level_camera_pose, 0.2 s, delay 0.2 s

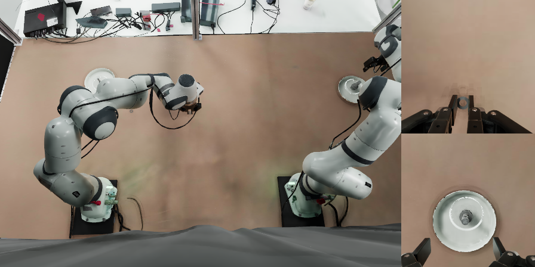R 913 1125 743, 0 100 0, 100 0 3, 87. L -68 1269 570, 0 100 2, 100 0 4, 19. Camera 1309, 0 95 33, 100 1 0
R728781436500600500600500503087 L483817392500600502600500504019

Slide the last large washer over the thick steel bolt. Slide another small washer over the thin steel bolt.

L464810397500600500600500503000
